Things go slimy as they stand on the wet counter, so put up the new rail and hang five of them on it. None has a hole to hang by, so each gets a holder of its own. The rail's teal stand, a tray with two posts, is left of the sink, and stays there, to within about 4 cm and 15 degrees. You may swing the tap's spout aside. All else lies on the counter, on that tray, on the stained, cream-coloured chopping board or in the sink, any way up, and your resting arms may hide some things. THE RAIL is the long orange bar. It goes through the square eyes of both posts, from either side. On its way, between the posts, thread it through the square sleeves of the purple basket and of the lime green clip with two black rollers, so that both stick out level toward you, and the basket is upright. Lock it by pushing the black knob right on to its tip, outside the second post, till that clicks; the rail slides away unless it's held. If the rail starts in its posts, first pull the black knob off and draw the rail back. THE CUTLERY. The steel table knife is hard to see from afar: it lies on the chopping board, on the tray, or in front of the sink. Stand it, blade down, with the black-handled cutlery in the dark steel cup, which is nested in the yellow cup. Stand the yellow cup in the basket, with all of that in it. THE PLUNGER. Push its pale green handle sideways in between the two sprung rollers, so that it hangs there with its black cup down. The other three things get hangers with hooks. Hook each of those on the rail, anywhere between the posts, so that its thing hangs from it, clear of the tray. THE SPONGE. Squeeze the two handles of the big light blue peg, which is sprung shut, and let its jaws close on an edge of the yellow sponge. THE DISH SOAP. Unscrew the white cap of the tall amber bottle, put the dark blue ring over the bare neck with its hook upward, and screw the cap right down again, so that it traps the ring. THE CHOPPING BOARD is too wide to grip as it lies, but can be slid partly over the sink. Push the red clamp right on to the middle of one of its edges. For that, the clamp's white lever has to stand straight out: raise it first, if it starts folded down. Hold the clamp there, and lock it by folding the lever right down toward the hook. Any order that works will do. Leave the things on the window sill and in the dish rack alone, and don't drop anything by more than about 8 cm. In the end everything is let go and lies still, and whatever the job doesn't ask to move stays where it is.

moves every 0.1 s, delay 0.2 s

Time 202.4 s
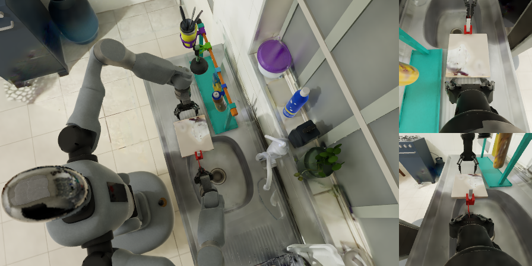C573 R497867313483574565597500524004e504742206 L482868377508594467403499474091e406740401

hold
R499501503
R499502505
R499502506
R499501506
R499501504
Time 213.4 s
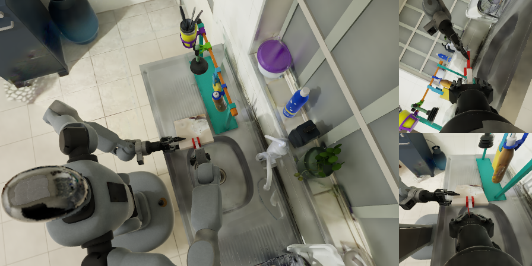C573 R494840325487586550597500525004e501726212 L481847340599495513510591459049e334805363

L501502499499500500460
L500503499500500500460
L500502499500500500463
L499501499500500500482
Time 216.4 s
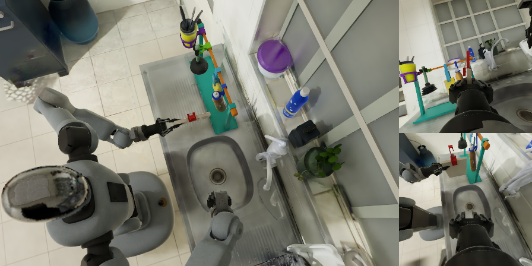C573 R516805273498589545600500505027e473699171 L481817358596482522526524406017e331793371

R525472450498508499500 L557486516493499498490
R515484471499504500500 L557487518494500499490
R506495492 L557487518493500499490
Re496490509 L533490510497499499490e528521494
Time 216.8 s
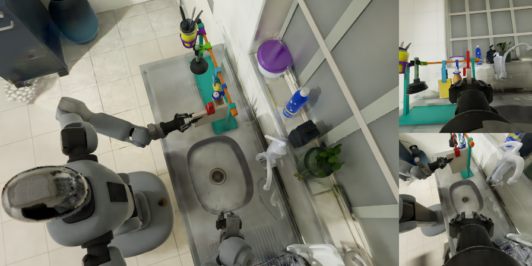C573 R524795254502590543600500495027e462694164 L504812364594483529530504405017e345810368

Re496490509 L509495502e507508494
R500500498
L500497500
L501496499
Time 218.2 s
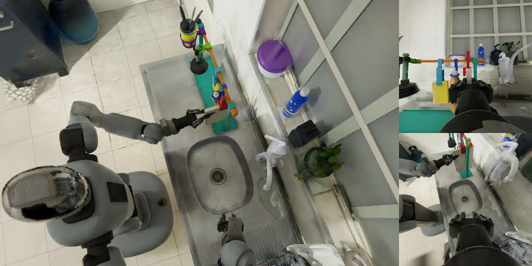C573 R525794253502590543600500495027e461692165 L515809368594483530531500405017e355817367

L506505501
L507504502499500500490
L506503501
L505504502
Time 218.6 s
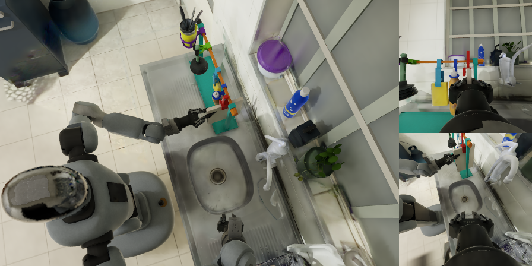C573 R525794253502590543600500495027e461692165 L518808368594482530531500405017e357818367

L506504501
L506503501
L506504501
L506506502
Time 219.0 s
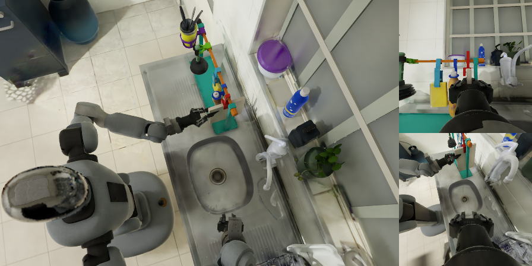C573 R525794253502590543600500495027e461692165 L520808369594482530531500405017e359819366

L505506501
L503508500
L501510500
L501509500
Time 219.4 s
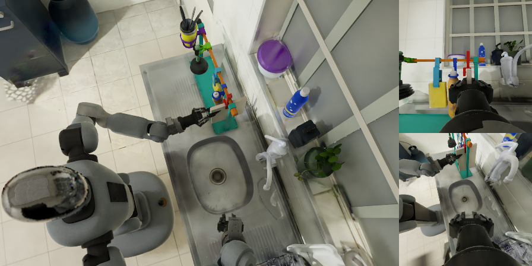C573 R525794253502590543600500495027e461692165 L522809370594482530531500405017e361820366

L500509499
L500509499
L500509499
L500510499
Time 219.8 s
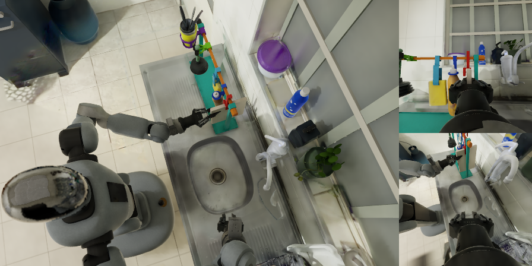C573 R525794253502590543600500495027e461692165 L522812370594482530531500405017e361821366

L500510499
L500510499
L500510499
L500511499
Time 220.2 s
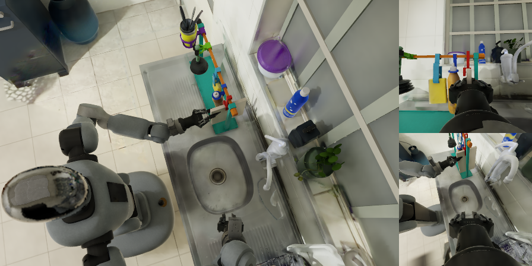C573 R525794253502590543600500495027e461692165 L522814370594482530531500405017e361821365

L500509499
L500506499
L500504499
L500504499
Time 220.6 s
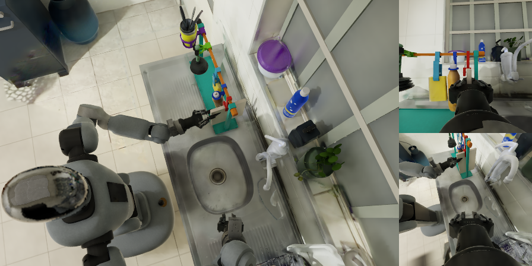C573 R525794253502590543600500495027e461692165 L522816370594482530531500405017e361821364

L500503499
L500502499
L500502499
L500502499
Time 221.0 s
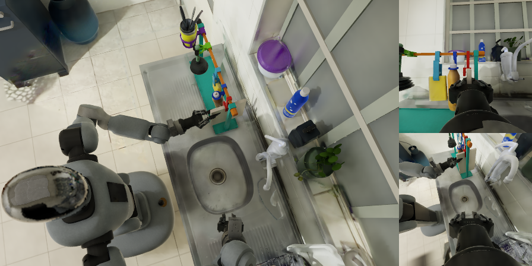C573 R525794253502590543600500495027e461692165 L522817370594482530531500405017e361822364

L500502500
L500502500
L500502500
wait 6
L500502500499500500520
L499501500499500500520
L499501500499499500516
hold
L488500496
L476499492
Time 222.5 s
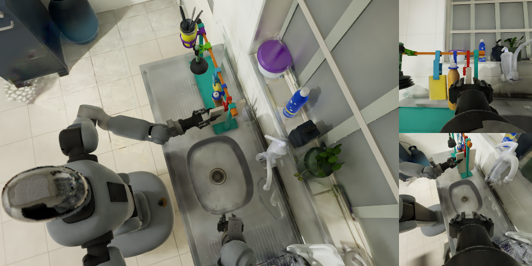C573 R525794253502590543600500495027e461692165 L522817369593482531531498405035e360821364

L468499490
L466497489
L476497492
L478497493
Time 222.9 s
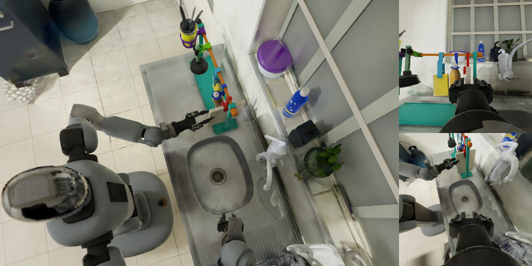C573 R525794253502590543600500495027e461692165 L512818366593483531531498405035e353818364

L475496493
L476499492
L487498497
L490498498
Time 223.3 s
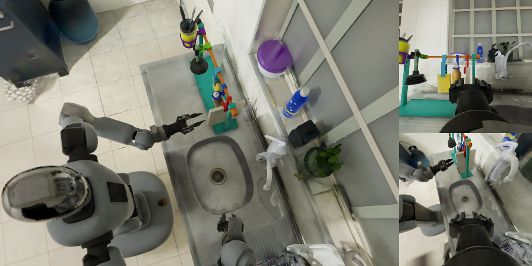C573 R525794253502590543600500495027e461692165 L502818362594483531531498405035e344813363

L488497498
L487499497
L490498498e490496495
L492498498e491497494
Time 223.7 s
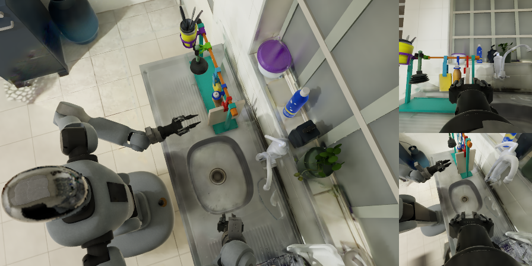C573 R525794253502590543600500495027e461692165 L497818361594483531531498405035e340811363

L492498499
L492498499
L493499499
L494498499
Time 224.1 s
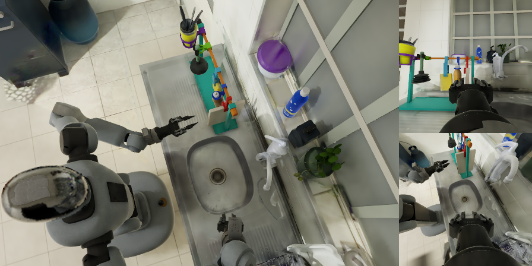C573 R525794253502590543600500495027e461692165 L494818360594483531531498405035e337809362

L497498500
L499498501
L499499502
L499499502
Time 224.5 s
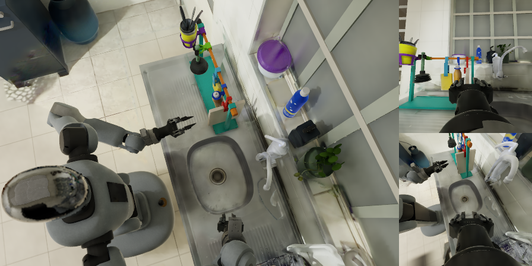C573 R525794253502590543600500495027e461692165 L492818359594483531531498405035e335808361

hold
hold
hold
hold
hold
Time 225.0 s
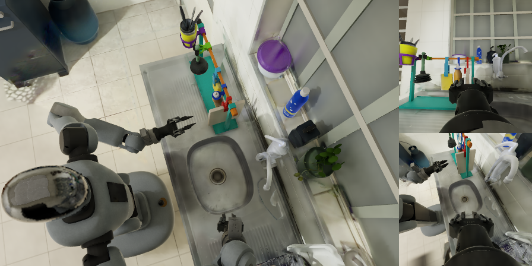C573 R525794253502590543600500495027e461692165 L492817359593483531531498405035e335808361

hold
hold
hold
hold
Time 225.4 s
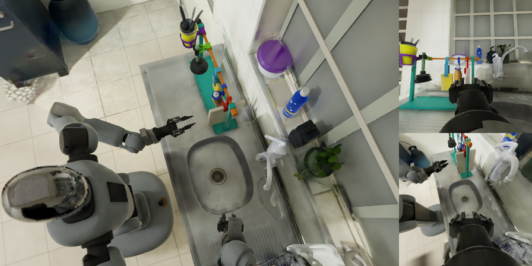C573 R525794253502590543600500495027e461692165 L492817359593482531531498405035e335808361

hold
hold
hold
hold
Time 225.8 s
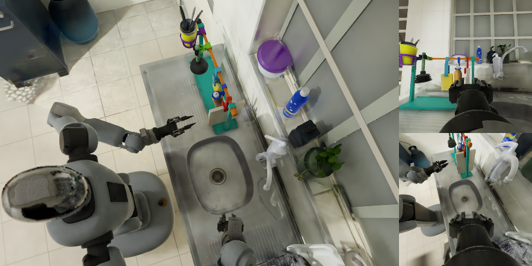C573 R525794253502590543600500495027e461692165 L492817360593482531531498405035e335808361

hold
hold
hold
hold
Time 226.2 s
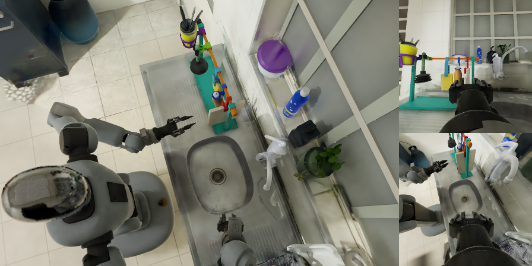C573 R525794253502590543600500495027e461692165 L492817360593482531531498405035e335808361

done
